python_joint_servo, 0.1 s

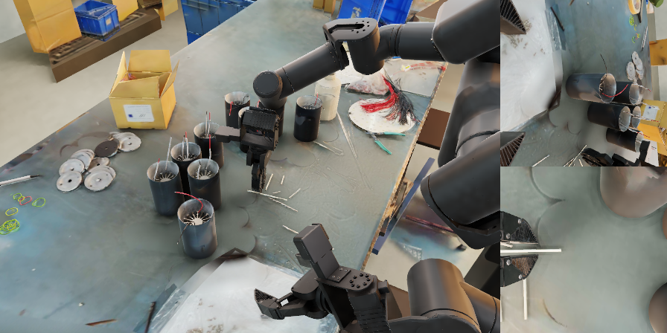R joints 99 -172 -72 -48 -149 51 -48, 484 -39 33, 0 1 -100, 18 -98 -1, 15. L joints 57 9 45 -161 24 49 -36, 260 316 210, 76 -26 -60, -31 -95 3, 108. Camera 91 702 881, 37 -64 -68, -87 -50 0
right.servo_j([1.730, -2.994, -1.254, -0.846, -2.608, 0.883, -0.839])
right.gripper.move(0.015)
left.servo_j([0.989, 0.150, 0.791, -2.811, 0.418, 0.853, -0.626])
left.gripper.move(0.108)

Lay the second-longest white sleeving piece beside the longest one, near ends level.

right.servo_j([1.733, -2.996, -1.253, -0.847, -2.611, 0.882, -0.842])
right.gripper.move(0.016)
